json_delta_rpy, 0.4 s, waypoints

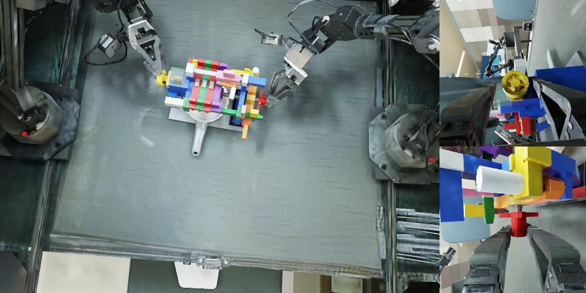R 70 -110 92, -67 58 -47, 54 -6 -84, 20. L 102 152 128, -92 -40 -2, 3 -2 -100, 50. Camera -272 -11 1031, 23 1 -97, 7 -100 0

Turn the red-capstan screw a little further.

{"right": {"position": {"x": -0.7, "y": 0.0, "z": 0.9}, "rotation": {"roll": 0.5, "pitch": 0.0, "yaw": -0.1}, "grip": 0.51}, "left": {"position": {"x": 0.1, "y": -0.1, "z": -0.1}, "rotation": {"roll": 0.0, "pitch": 0.0, "yaw": 0.1}, "grip": 0.78}}
